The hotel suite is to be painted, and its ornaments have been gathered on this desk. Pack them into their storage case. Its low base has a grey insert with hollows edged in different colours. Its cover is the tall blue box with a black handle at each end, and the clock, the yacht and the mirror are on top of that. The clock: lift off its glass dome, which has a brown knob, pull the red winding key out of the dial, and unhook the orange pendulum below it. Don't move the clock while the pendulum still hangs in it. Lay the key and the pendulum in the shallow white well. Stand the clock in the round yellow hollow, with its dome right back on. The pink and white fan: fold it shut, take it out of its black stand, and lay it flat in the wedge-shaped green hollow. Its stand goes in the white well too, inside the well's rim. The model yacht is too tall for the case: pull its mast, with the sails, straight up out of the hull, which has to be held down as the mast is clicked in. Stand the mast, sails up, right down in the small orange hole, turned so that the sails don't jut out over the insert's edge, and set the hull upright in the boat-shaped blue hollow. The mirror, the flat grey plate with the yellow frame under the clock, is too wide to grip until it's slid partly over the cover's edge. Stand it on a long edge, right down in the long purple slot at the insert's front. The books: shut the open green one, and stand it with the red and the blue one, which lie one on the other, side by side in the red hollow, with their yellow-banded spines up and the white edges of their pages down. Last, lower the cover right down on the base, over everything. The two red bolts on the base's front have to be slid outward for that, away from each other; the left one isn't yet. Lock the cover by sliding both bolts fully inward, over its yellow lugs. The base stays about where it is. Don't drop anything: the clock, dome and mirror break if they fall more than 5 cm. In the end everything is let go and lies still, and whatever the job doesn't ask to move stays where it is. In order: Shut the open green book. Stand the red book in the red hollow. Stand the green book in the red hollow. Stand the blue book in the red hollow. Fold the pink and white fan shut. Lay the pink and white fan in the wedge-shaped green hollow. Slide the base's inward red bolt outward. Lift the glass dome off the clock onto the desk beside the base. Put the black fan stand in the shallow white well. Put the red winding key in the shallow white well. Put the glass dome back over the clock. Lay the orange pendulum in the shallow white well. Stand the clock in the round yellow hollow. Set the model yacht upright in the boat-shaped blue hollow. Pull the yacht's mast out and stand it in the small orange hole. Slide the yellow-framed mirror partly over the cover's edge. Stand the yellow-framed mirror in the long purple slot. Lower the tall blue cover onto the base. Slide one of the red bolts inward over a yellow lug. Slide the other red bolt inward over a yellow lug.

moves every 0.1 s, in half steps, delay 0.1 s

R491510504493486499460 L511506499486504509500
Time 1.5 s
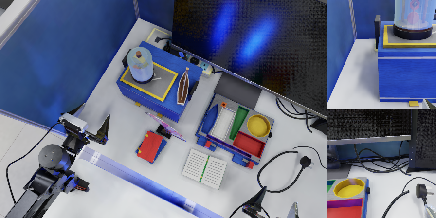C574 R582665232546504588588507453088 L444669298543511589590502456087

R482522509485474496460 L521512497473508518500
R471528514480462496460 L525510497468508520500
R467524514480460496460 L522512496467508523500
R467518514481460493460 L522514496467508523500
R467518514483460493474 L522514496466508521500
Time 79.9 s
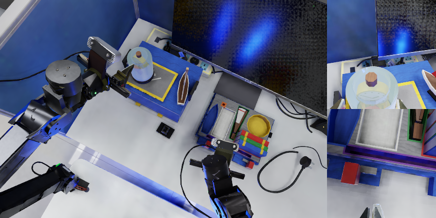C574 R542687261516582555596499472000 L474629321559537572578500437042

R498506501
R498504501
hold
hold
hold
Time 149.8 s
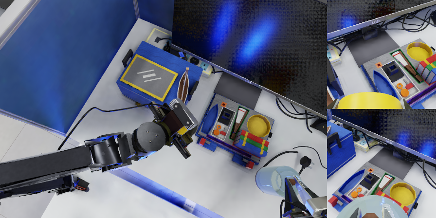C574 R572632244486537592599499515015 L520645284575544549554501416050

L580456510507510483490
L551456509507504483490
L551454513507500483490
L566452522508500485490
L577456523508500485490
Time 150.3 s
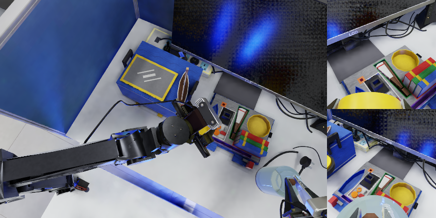C574 R572632244486537592599499515015 L535646285580543542546500411050

L551458518506500486490
L550458516508500485490
L564456518508500485490
L578462518508502485490
L551460513508500485490
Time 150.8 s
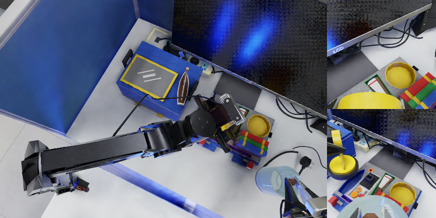C574 R572632244486537592599499515015 L550649287581543539543501410050

L549462510509502487490
L565462511514502487490
L576470510514504489490
L549468505513502489490
L546468504513504489490
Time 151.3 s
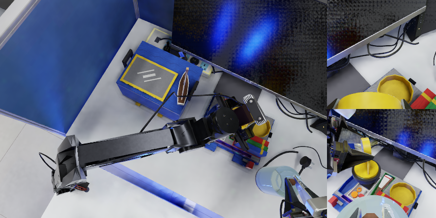C574 R572632244486537592599499515015 L564653288583543535537504407050

L561466506514504489490
L573474505516506488490
L547472502513504489490
L545474501514504491490
L557472504517502490490
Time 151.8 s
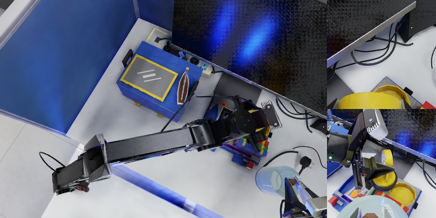C574 R572632244486537592599499515015 L577659287585543531530510405050

L568480503519504489490
L543478502514502491490
L527484500512500492490
L525478501514498489490
L527480500515496486490
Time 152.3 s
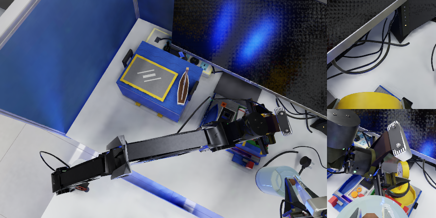C574 R572632244486537592599499515015 L587667286585543529524517404050

L519468502513496485490
L513460505512494483490
L511454508512494483490
L511462504510494484490
L511466504509494487490
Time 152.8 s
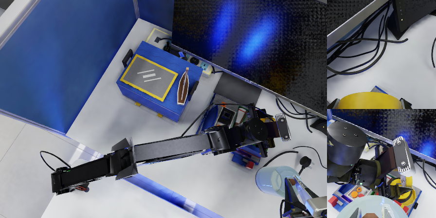C574 R572632244486537592599499515015 L590673284586542530522522405050

L509464505509492487490
L508462507511492486490
L508466507509494487490
L507470505507494488490
L506470504507494488490
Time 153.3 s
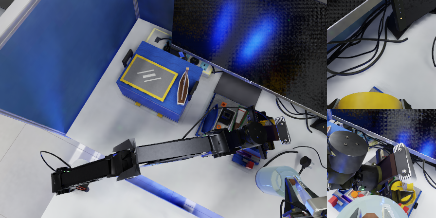C574 R572632244486537592599499515015 L591675284586540531523524406050

L504470505506494490490
L504470505505496491490
L504470505505496491490
L504470505505496491490
L503470505505496491490
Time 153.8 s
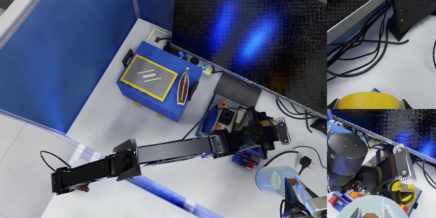C574 R572632244486537592599499515015 L591675284586538532524525406050

L503472505504496494490
L503472505504496494490
L502476504502498495490
L502480504
L501484502
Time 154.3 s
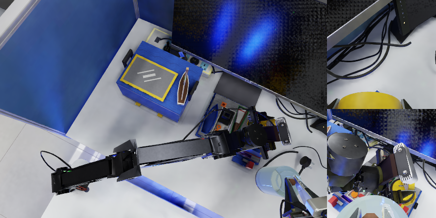C574 R572632244486537592599499515015 L592674284586537534525526407050

L501486502
L499492503
L499492503
L500492500
L500494500
L500494500
L500496500
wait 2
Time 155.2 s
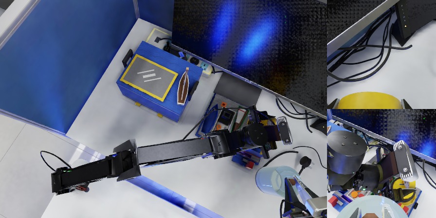C574 R572632244486537592599499515015 L592672284587536534526526407050

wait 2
L500508500
L502516499
L502522499
L501528497
L502530495
L503528492
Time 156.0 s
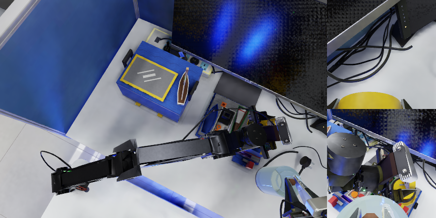C574 R572632244486537592599499515015 L592673284587535534526526407050

L504530494496500502490
L502536495495500503490
L500538504485500501490
L497536512478500500490
L495536518474502497490
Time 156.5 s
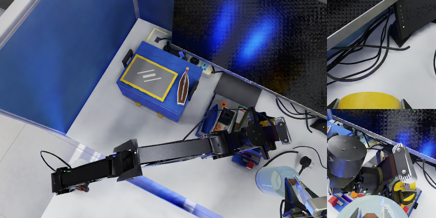C574 R572632244486537592599499515015 L592674284588535532526521406050

L494538520474502497490
L495536518477500498490
L497534512480500501490
L501530502484502499490
L502536499490502503490
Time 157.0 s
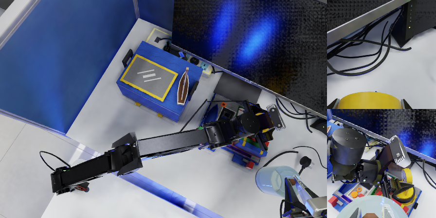C574 R572632244486537592599499515015 L591676289589536527528504404050

L503538501495502503490
L502540504
L502532504
L501526502
L501524502
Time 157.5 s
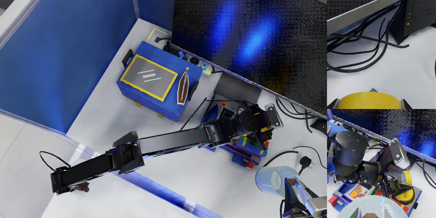C574 R572632244486537592599499515015 L591679290590536525527501404050

L501524502
L501524502
L501522502
L500518500
L500510500
L500504500
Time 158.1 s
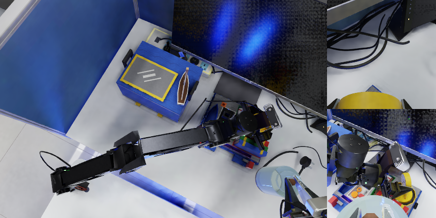C574 R572632244486537592599499515015 L591681290590537525526501404050

L499504498
hold
hold
hold
hold
L500500500500500500521
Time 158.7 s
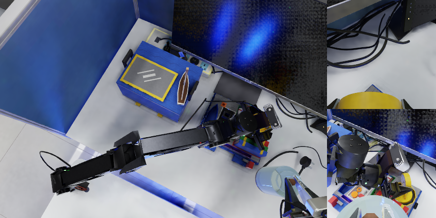C574 R572632244486537592599499515015 L591682290589537525526501404050

L502500499500500500521
L500504500499500503514
L497514499
L471504490499500507500
L446488484
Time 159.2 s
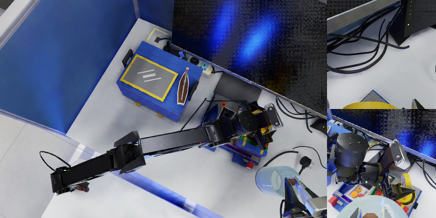C574 R572632244486537592599500515015 L591681290590536525527501404069

L436460482
L463454491502500495500
L463460491
L449468487
L441458484
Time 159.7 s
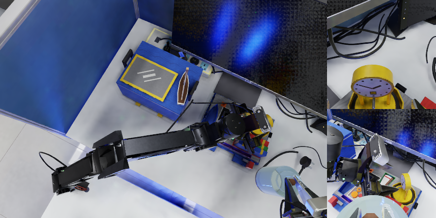C574 R572632244486537592599500515015 L578675286589538525526501404069

L462460490
R509504527 L463464491
R517508554 L452468488
R527510569 L442456486
R523504547 L462466490
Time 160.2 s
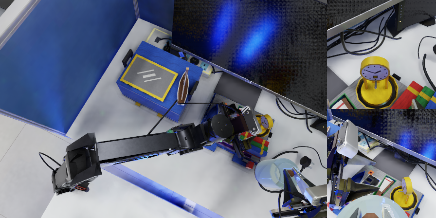C574 R573634250484538591599501517015 L567664283590537525526501404069

R522500550 L484494494
R523500562 L495514498
R528502573 L496516500
R523496547 L498512501
R521494548 L498510501
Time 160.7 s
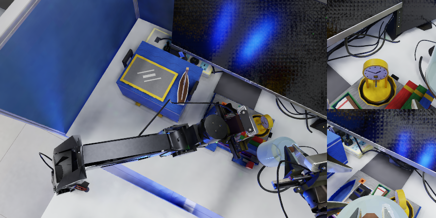C574 R578637264484539591599501516015 L564660282590536525526501404069

R522494560 L498510501
R528500573 L498508501
R521496548 L498508501
R521494548505502497490 L498506501
R522496560
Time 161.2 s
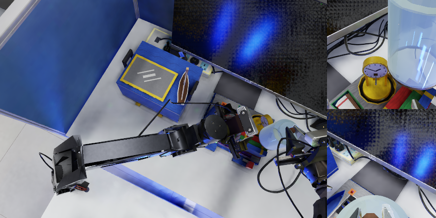C574 R582640277484539591599501516015 L564661282590537525526501404069

R527500574
R520496546
R517512534505502496490
R515530535505502496490
R512552530
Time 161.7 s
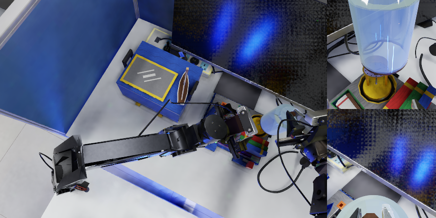C574 R586644288484538591598501517015 L563661282589537525527501404069

R508562516
R506556508
R505544506505504497490
R507532505505502497490
R506514504505502496490
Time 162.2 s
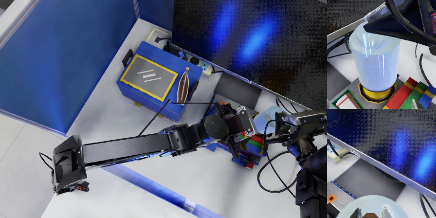C574 R587659291484539591599502517015 L563661282589537525527501404069

R504510503
R504512503
R506516504
R505514502
R505508502
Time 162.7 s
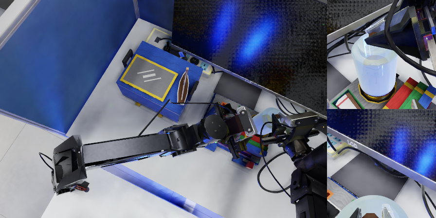C574 R587664291484538591599501517015 L563661282589537525527501404069

R505508502
R505510502
R505510502
R505502502
R505496502
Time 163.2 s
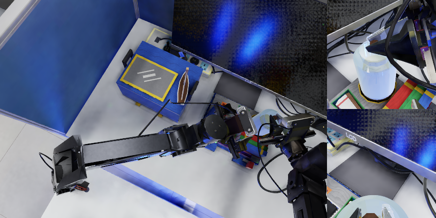C574 R587668291484538591599501517015 L563661282589537525527501404069

R505494502
R505496502
R504496503
hold
hold
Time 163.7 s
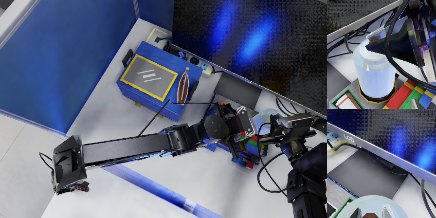C574 R587667291485538591599500516015 L563661282589537525527501404069

hold
hold
R500506500
R500512500499502503490
R499514498
R500512496
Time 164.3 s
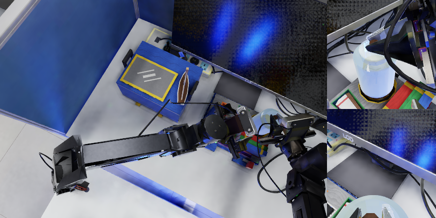C574 R587668291485537592599500516015 L563661282589537525527501404069

R504506498
R505504502
R503504505
R501502506
R498498505
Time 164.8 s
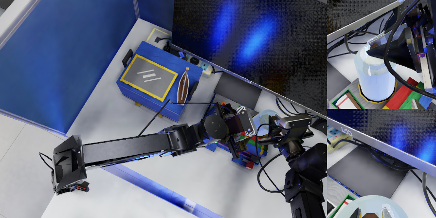C574 R587670291485538591599501515015 L563661282589537525527501404069

R498496505
R497498504
R497500499
R499500498
R500502496
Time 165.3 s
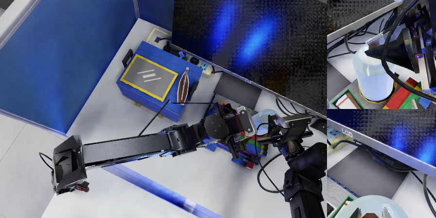C574 R587670292486538591599501515015 L563661282589537525527501404069

R502502495
R503502496
R501502497
R502502499
R500506500
R496508502
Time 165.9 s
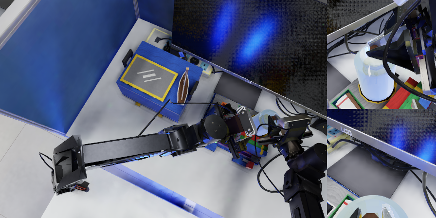C574 R587671292486538592599500515015 L563661282589537525527501404069

R496506502
hold
hold
hold
hold
R499502498500498500529 L470498499498486501475
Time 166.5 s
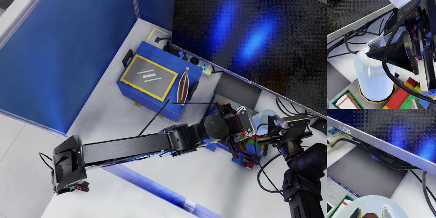C574 R587672292486538592599500515015 L563661282589537525527501404069

R499502498500498500529 L441496497498472501475
R499504498498500501521 L447484497499474498486
R499508498 L446474499497474495500
R501508497 L434482501496468497500
R503508496 L444484498497472499500
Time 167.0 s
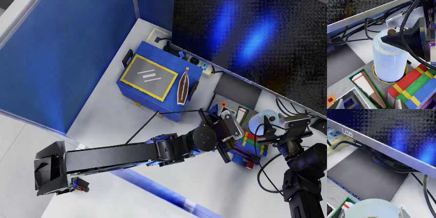C574 R587671292485536592599500516043 L551661281582540540544501410045

R506488475 L441486497497472499500
R508468452 L428492499496468500500
R505464455 L440492500498472501500
R493468461490506503500 L439490503497470499500
R484470459480516505500 L428496503496466502500
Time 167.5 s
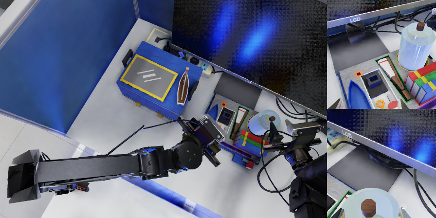C574 R589666285487538592599501513043 L537659281571540558563501422045

R490476469484516503500 L444496503498472501500
R492478475479520503500 L447496510498470501500
R488480470472526507500 L438500514498464501500
R483470466471530505500 L433500523500458500500
R485474465470534506500 L440502531502456499500
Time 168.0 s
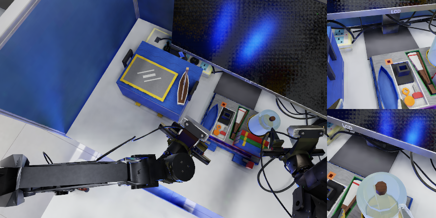C574 R585659278500552585600504498043 L523658282554541573580500440045

R484478463468534507483 L450506540502456499500
R485476460468534507483 L460504546504456498500
R491488473478522506490 L475504530504470498500
R492490475482520504500 L477502527504474498500
R492488475482520504500 L480500527504474498500
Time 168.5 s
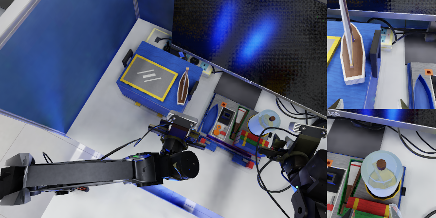C574 R581653271514569571597505476026 L515659290531539587594500466045

R491482478481520502500 L477502531503474501500
R497494484486516502500 L481502520503480501500
R497496484487514502500 L487500511503490501500
R498494486487512502500 L493498503
R496490487489512501500 L495496503
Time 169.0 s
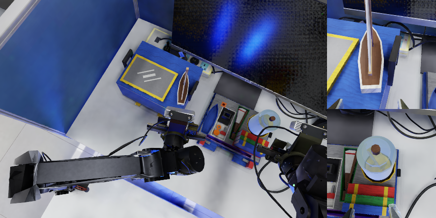C574 R580649268521577561593503464026 L512660294520538590598500478045

R496492487489512501500 L495496503
R496492487490512503500 L495496503
R498492486490512503500 L496498502
R499496489492508502500
R499500494496504500500
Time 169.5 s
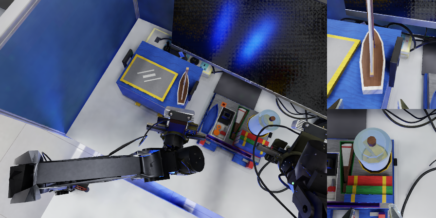C574 R578647265524581554590502457026 L512660295519537591598500479045

hold
hold
hold
hold
hold
